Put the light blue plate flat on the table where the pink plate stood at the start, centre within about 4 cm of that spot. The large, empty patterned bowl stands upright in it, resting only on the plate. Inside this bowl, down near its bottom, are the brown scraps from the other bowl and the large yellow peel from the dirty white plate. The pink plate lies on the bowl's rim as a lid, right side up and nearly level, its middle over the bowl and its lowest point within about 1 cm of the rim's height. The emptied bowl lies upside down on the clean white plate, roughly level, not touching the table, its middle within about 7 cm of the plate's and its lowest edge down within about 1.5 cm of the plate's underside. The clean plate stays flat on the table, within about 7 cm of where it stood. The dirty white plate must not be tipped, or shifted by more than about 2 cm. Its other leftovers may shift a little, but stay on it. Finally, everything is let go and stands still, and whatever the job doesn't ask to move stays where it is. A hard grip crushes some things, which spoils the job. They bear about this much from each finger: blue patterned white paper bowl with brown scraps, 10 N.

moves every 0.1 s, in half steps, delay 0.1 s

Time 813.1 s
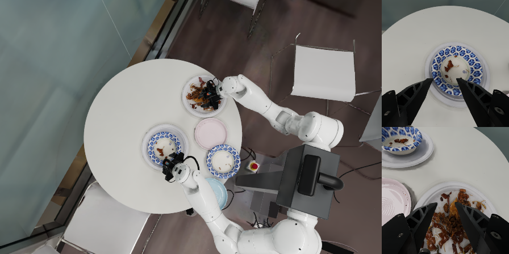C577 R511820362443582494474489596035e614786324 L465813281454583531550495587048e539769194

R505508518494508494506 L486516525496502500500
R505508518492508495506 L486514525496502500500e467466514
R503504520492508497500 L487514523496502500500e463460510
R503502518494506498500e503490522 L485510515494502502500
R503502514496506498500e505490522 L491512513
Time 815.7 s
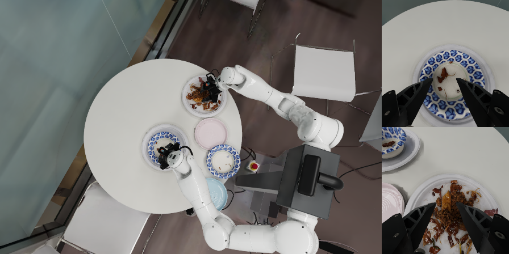C577 R512821368446583490483501599040e619778340 L461818291455585528553500585048e528758202

R511510511504502494500e532442564
R513512511504502494500e530436566
R513510511504502494500e528426568
R510506507e527412576
R508506505e525408577
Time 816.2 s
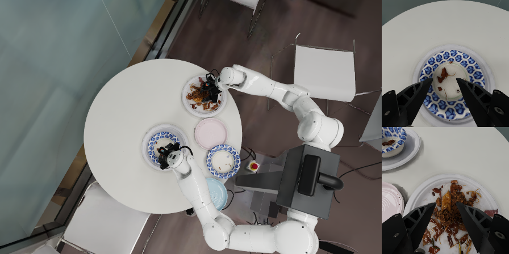C577 R512822368446584490482500598040e623770349 L461818291455585528553500585048e528758202

R512508507e522418567
R515510509500506496500e520428555
R519512511500506494500
R519512513500508494500
R517510511500506496500e514454533
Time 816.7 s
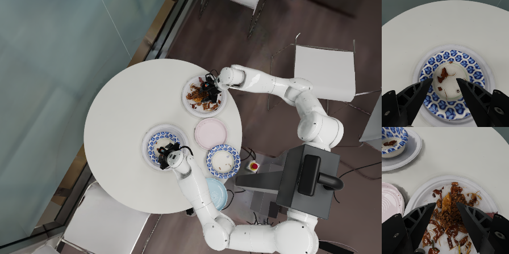C577 R512822368447584491482499598040e624764354 L461818291455585528553500585048e528758202

R515508509498506496500e514454533
R517510511500504494500
R517510511500506494500
R519512513500508496500
R512508505
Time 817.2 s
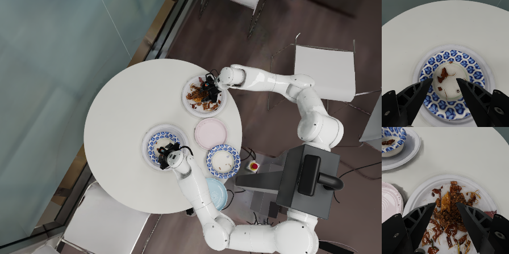C577 R513822370447584493483498599040e625761356 L461818291455585528553500585048e528758202

R506504498
R502500496
hold
hold
hold
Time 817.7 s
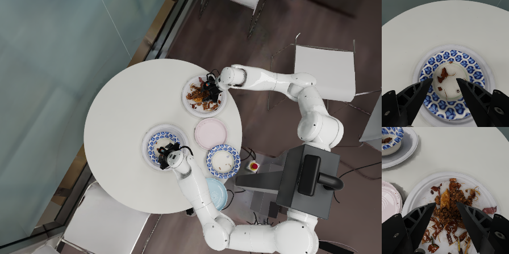C577 R513823369447585492484499599040e626760357 L461818291455585528553500585048e528758202

hold
hold
R492514499 L487518509500498500494
R484528497 L475534518500498500494
R484540497 L469550522498498500488
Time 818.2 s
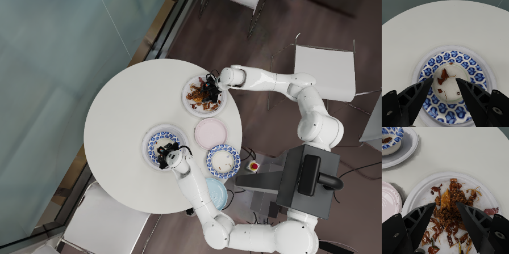C577 R512824369447585492484500599040e625760357 L459820292455584528552499585044e528758204

R486542499 L463558520498498500488
R490532501 L473544514498498500491
R496528502e488500501 L484542501
R498530504e490498503 L494548500
R502530502 L500544500
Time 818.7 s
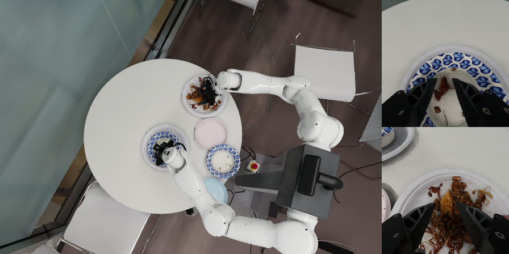C577 R510834368447584492484500599040e621763355 L452833297454584528551499586030e528757215

R500520502 L502534498
R502514500500500498494 L502516500498500500494
R504512500500500498494 L504508498498500500494
R506510500500500498488 L504506498498500498488
R506508502500500498488 L504504500500500498488
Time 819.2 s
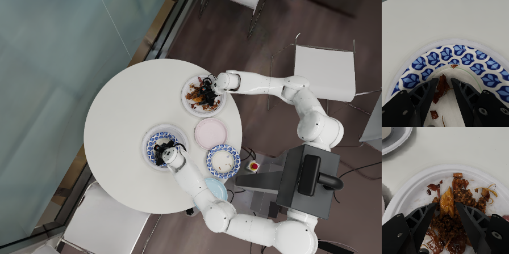C577 R509835368446584491483499599032e620763355 L452836296454584527551500586021e529757217

R506508502500500496488 L504504500500500498489
R506508504500500496488 L506504502500502498491
R506508502500500498488 L506504502500502500493
R506508502500502498494 L504504500500500500493
R506506502500502498494 L502504500500500500495
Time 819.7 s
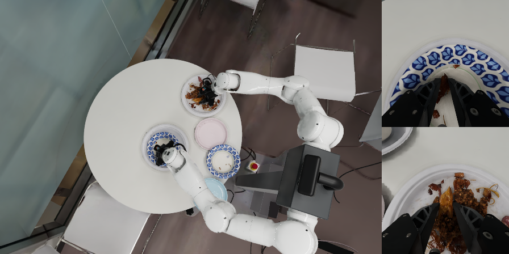C577 R509835368447584491483500599024e620763355 L452836297454584527551500586013e529757217

R506506502500500498494 L502504498500500498495
R506494502500500498504 L502488498500500500504
R504482502 L502472498
R502462500 L498450502
R494444498 L492432506
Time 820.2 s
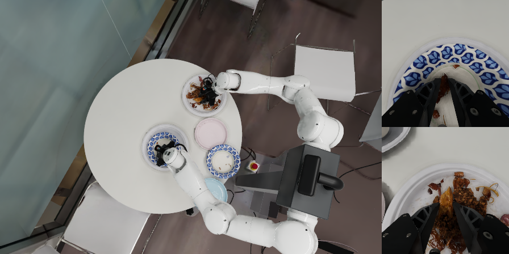C577 R511834369449585492484500599024e621762356 L454834296455585527551500586013e528757215

R490434499 L490422507
R492434497 L490422505
R490454497 L492450504
R490476499e501486508 L492474504
R494488496e498490506 L494490500e494490498
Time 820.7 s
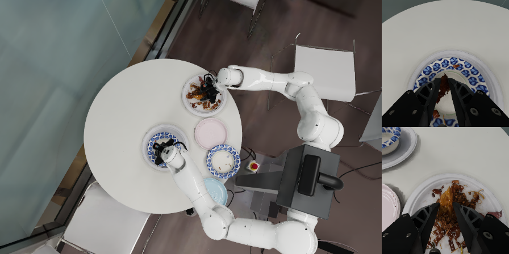C577 R511824368448585491484500599024e622759358 L454821296455585527551500586013e526755212

R494490500 L494492500e494490498
R492490497 L492490501
R492490497 L492492501
R494492498 L494494500
R496494498 L496496500
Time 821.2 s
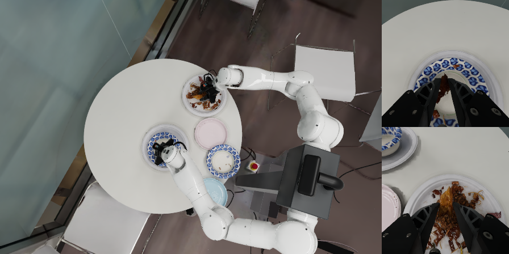C577 R510823369448585492484500599024e622758359 L453821296454585527551500586013e526754212

R498496498
hold
hold
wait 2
L530498496500506498500
L560498492500514498500
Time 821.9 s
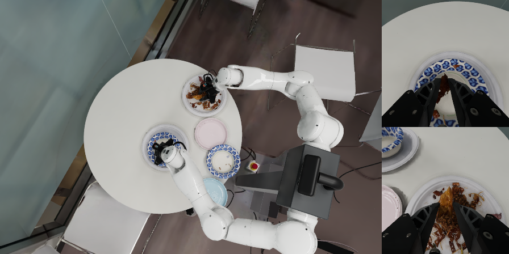C577 R510823368448585491483500599024e622758359 L454820296455585528552500585013e526755209

L576502491500518500500
L578500493500518500500
L580500493500518500500
L552500497500512500500e498494468
L552502495500512500500e496490468
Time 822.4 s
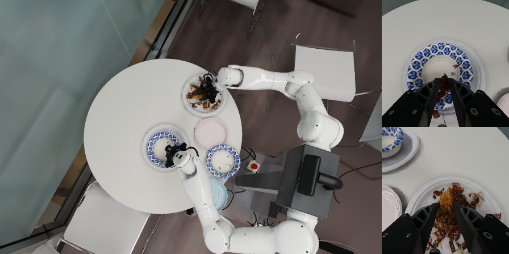C577 R510822368448585491483500599024e622758359 L472820294460585534563499577013e528758197

L560498490498514502500
L576500491500516500500
L554502497500512498500
L550502493500512500500
L561500490500514500500e500488468
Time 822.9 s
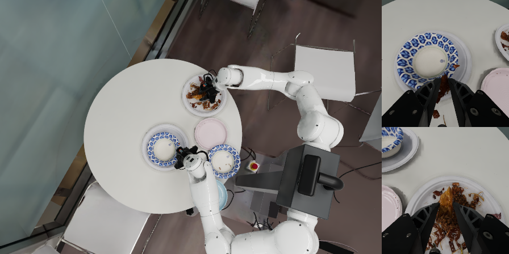C577 R510823368448585491483500599024e622758359 L484820292462585538571500571013e529757190

L577502489500518500500e502488466
L550498495500512500500
L552498497500512500500
L564500492500514500500
L577502489498518500500
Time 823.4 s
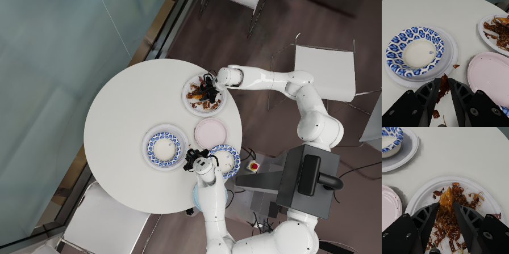C577 R510823368448585491483500599024e622758359 L500819290468584543579500561013e530755183

L550502493498512500500
L550500493500510500500e499488486
L561500490500514500500e501486480
L577500489500518500500
L550500495500512500500
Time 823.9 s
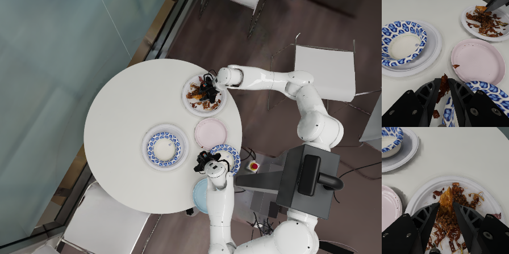C577 R510823368448585491483500599024e622758359 L515819287473585546586500551013e531754178

L552502493500510500500
L561498490500514500500
L579500489500518498500
L550500493500512500500
L544524493500510500500
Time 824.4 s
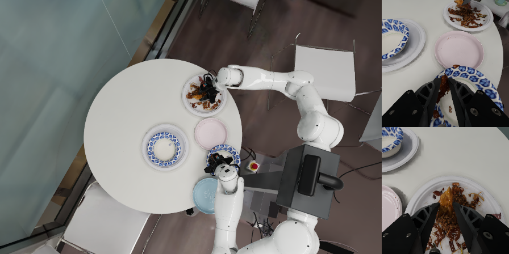C577 R510823368448585491483500599024e622758359 L529819285478585549591500541013e533754175

L546544493500510500500e504504500
L544542491498508498500e500502502
L518546495
L502560500
L502560496
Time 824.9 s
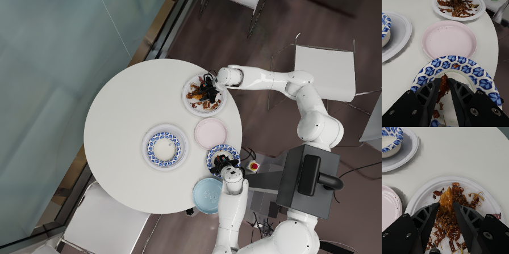C577 R510823368448585491483500599024e622758359 L535828285480584550593500536013e534755175

L502546496
L500522500500500500514
L502508498500500500512
L500502500500500500508
hold
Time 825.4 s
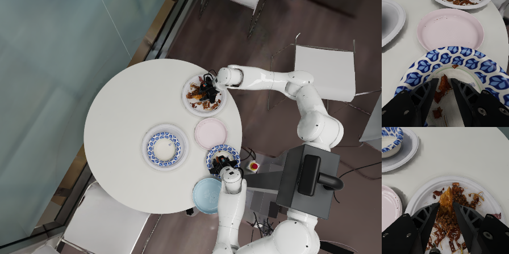C577 R510823368448585491483500599024e622758359 L535836284480584550593500536024e534757176

hold
hold
L500474500
L500448500
L496420504
L498410504e495486490
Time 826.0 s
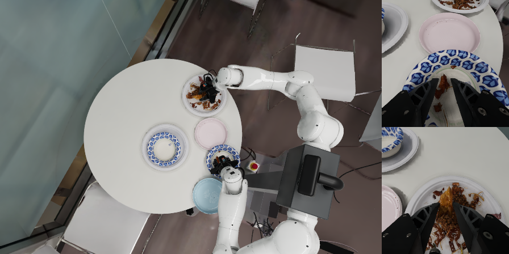C577 R510823368448585491483500599024e622758359 L536828284481585549593500537024e534756175

L498440506e500494494
L498476506
hold
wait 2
R509500479500502498500 L488496473497496492500
R517500457 L479496445495492486500
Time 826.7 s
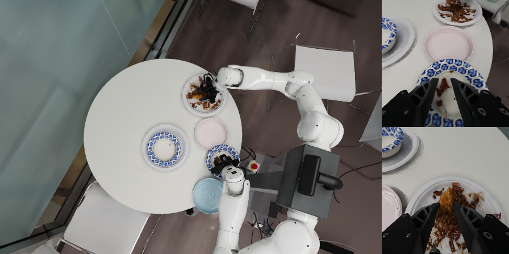C577 R510823368448585492484500599024e623758358 L536821283482585549593499537024e534754172

R515500453500500498500 L471494448495490490500
R517500447500500496500 L475494449495492488500
R520496439500502496500e518502495 L474494442495490486500
R523496426500502496500e520496499 L466494434493488486500
R517500455 L480494461497494490500
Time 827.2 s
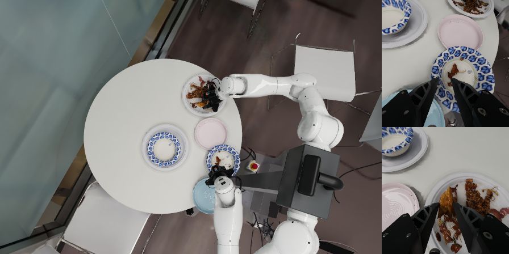C577 R515822354451587494487500599024e627760357 L529820267490590543588488546024e537745161

R519502451500498496500 L475494459497492492500
R524502442500502496500 L474498444495490488500e510460469
R527502426500500494500 L464498432493488486500e514454467
R519504451e499476514 L475498457495494490500
R517500455502500496500 L477500455495492490500
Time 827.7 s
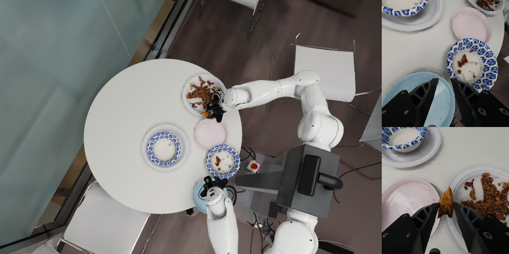C577 R521822341454588494488501599024e629757358 L524819254496592539583481552024e540737153

R521498445 L474500444495490486500
R525498420498500496500 L462500430493488486500
R519502451e492490506 L475498457496492492500
R517500451500500496500e490496505 L475500457496492492500
R521498447 L475502446495490486500
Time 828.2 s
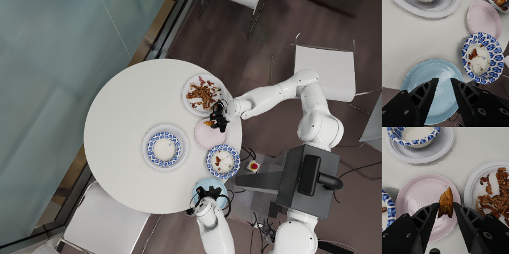C577 R526822330457590497492499600024e629757358 L520819242505593535577474558024e544732149

R525498422498500496500 L461502428493488484500
R517500451 L475500455496492492500e502478494
R517500449498500496500e482498503 L473502458496492492500e500480496
R522500442502502496500e474498506 L476504443495490486500
R526498428502500494500 L463506426491486485500
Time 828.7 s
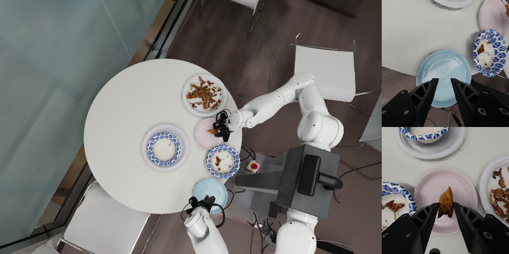C577 R530822317460591497493500600024e627760357 L515820230512594532570469564024e545728147

R515498451 L475504453495492490500
R515498451e478502499 L477504455496494492500
R520498443500502498500e468504498 L479506445493492488500
R527498426500500494500 L466506430491488487500
R515498453 L477504455496492492500
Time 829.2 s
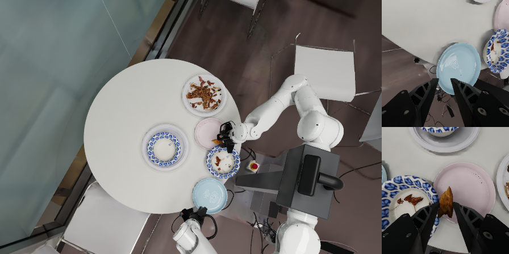C577 R536821301463593499495500600024e620763355 L508821215522593529559463572024e544721147

R515498451498500498500 L487502479
R520498443500504496500e455510491
R529498422498502494500e443512486 Le491484509
R515498457 Le489480509
R517504453500498496500
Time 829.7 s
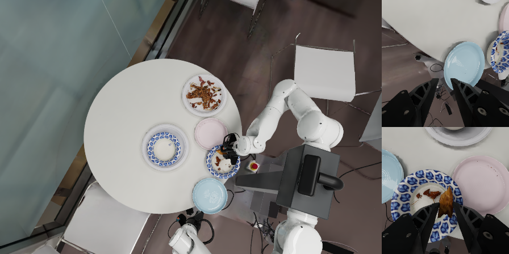C577 R541821288466594498496501600024e610767351 L507821212522593529558464573024e542718148

R521508445502502496500e422482499
R524510432500500496500
R512534465
R505562486e474492498 Le489478511
R506548498e480488503 Le487476513
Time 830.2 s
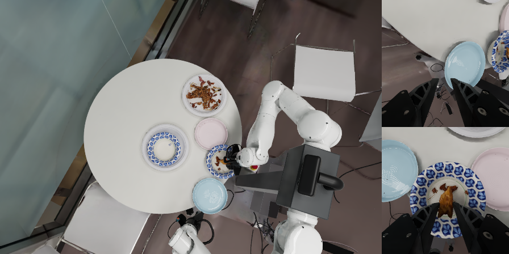C577 R545827277468595498497501600024e598765350 L507821213522593529558463573024e541716149

R502530502
R498528500
R502522500500502498514
R502510500500502498514 Le493486508
R500504500500500500510 Le493488508
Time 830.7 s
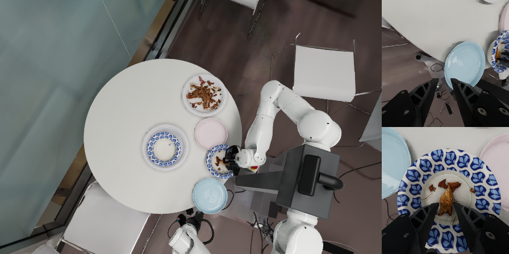C577 R545832277469595499498500600032e597764350 L507821212522593529558464573024e540714150

R500502500
hold
hold
hold
R500484500
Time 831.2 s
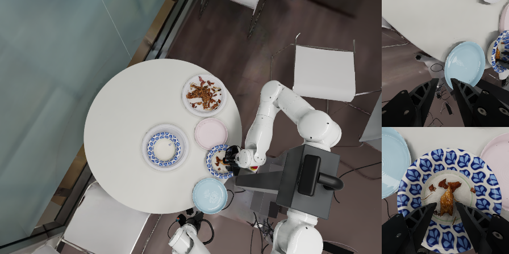C577 R545833277469595499498500600037e597764350 L507821212522593529558464573024e539713151

R500468500
R496468498e474478508
R494474498e470474508 Le489484511
R496476500 Le487478515
R498476500 L500500496
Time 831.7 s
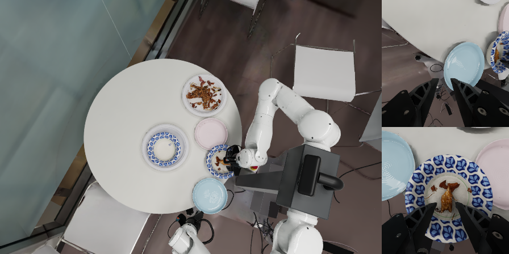C577 R545827277469595499498500600037e593760352 L506821212522593529558464573024e539711152

R498480500
R496480500e476474508
R496480500e470468508 Le487478517
R496482500 Le485474519
R500486498
